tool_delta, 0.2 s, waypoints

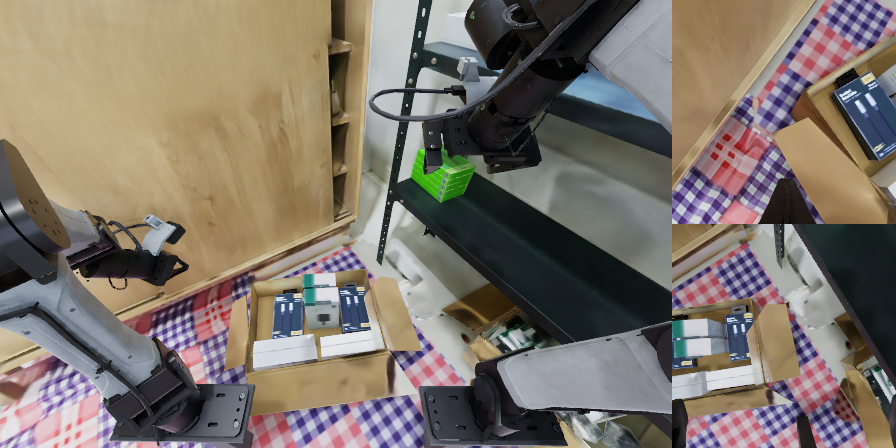R 190 234 363, 0 89 46, 100 1 0, 98. L -373 529 390, 32 79 52, 91 -9 -41, 0. Camera 931, -1 70 71, 100 1 0

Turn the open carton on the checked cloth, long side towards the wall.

L480492527495508507500
